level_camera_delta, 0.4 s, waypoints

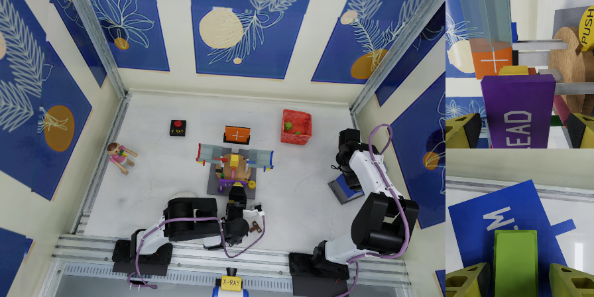R 516 817 374, 61 80 0, 3 -2 -100, 45. L 74 862 352, 10 4 99, -1 100 -3, 67. Camera 946, 2 85 52, 100 -2 0

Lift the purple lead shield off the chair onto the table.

R498499502503498500499 L500496500500500499499
